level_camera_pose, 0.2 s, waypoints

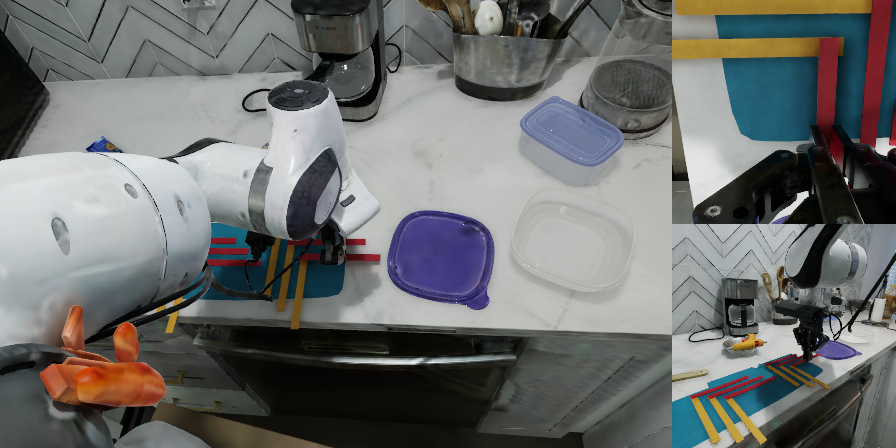R -79 677 417, 1 100 0, 9 0 100, 11. Camera 702, -10 81 57, 99 12 0
R480669354501600500509500600011

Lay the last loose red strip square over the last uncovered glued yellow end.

R480670355500600500509500600000
